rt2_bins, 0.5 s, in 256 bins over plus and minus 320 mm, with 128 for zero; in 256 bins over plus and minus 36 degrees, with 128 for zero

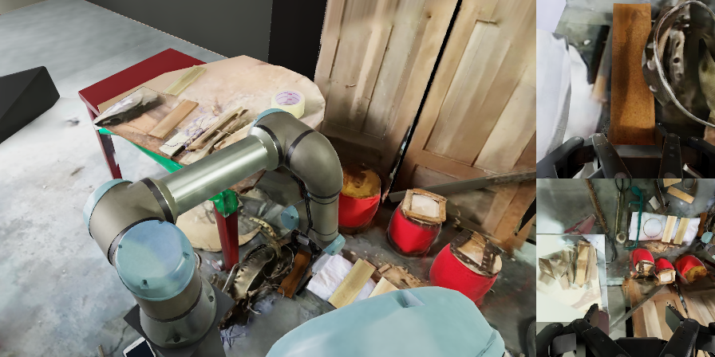R 376 -378 963, 49 1 -87, 0 100 1, 88. L 553 319 15, -23 -3 -97, -15 99 0, 59. Camera -123 2 1243, 55 41 -73, 59 -81 0

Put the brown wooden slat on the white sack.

0 128 128 128 128 128 128 0 131 122 134 128 128 137 201
